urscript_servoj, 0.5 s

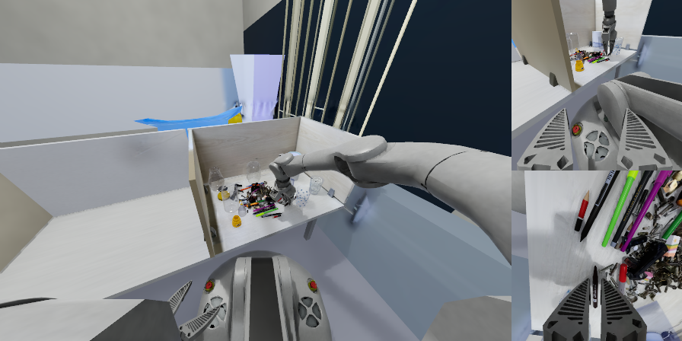R joints 12 -11 -122 -53 -5 -10 60, 511 -174 22, 25 -28 -93, 75 66 1, 23. L joints 150 11 -17 -129 -5 -11 -29, 51 202 51, 74 -42 -53, -50 -87 0, 119. Base. Camera -120 28 657, 84 0 -54, 0 -100 0
servoj([0.2166, -0.1917, -2.1303, -0.9267, -0.0810, -0.1787, 1.0484]) # right
rq_move(207) # right
servoj([2.6189, 0.1869, -0.2960, -2.2513, -0.0821, -0.1988, -0.5079]) # left
rq_move(2) # left
set_base([0.000, 0.000, 0.0000])

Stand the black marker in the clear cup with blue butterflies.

servoj([0.2052, -0.1822, -2.1303, -0.9027, -0.0810, -0.1708, 1.0435]) # right
rq_move(208) # right
rq_move(3) # left
set_base([0.000, 0.000, 0.0007])
